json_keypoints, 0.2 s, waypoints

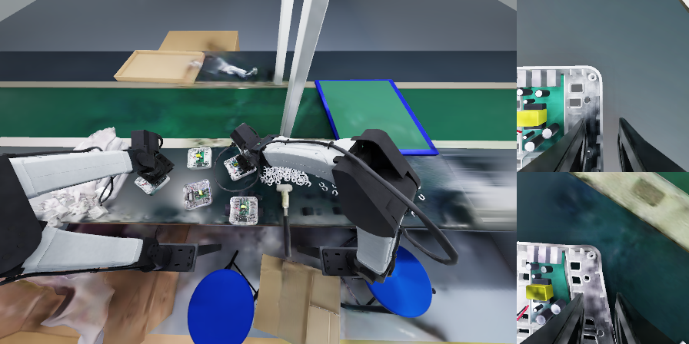R 362 55 25, 38 29 -88, 60 -80 0, 29. L 307 409 18, 27 38 -88, 82 -58 0, 29. Camera 57 -5 562, 42 2 -91, 2 -100 -1
{"right": {"points": [315.8, 21.1, 130.0, 346.9, 74.8, 24.5, 376.3, 36.1, 24.6]}, "left": {"points": [274.9, 362.8, 123.6, 327.1, 394.7, 17.5, 286.9, 423.0, 17.6]}}

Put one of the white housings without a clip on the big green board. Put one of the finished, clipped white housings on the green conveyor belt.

{"right": {"points": [315.5, 17.0, 124.5, 345.8, 69.1, 18.0, 374.7, 30.6, 18.3]}, "left": {"points": [274.9, 362.8, 123.6, 326.7, 395.1, 17.5, 287.4, 422.7, 17.6]}}
